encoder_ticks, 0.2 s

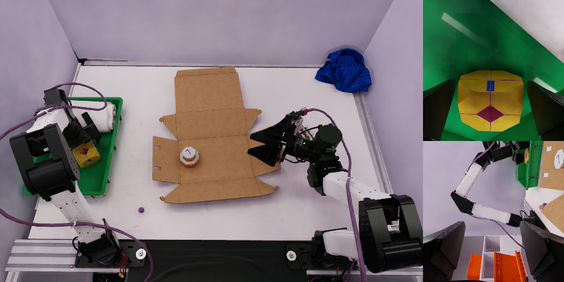R joints 9 73 25 46 -58 90, 257 -103 220, 40 92 -1, -3 0 -100, 72. L joints 22 108 73 -37 -4 -12, 345 460 30, 26 19 -95, 59 -81 0, 92. Camera -178 9 943, 52 1 -85, 1 -100 0
2152,2874,2328,2576,1385,3072,72,2301,3277,2879,1623,2000,1907,92

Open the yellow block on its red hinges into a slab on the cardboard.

2152,2874,2328,2576,1385,3072,73,2301,3277,2879,1623,2000,1907,89
